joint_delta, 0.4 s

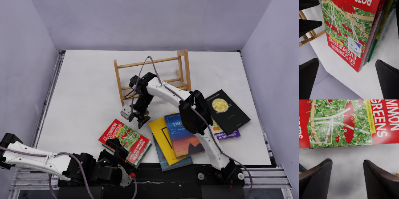R joints 45 135 115 -77 -47 -101, 238 77 63, -58 46 -68, 61 79 2, 52. L joints -102 44 30 -53 -40 28, 94 158 106, 58 -41 -71, -61 35 -71, 91. Camera -157 14 953, 51 -1 -86, -1 -100 0

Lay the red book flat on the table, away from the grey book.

R511522534449503465499 L505506490519488531500
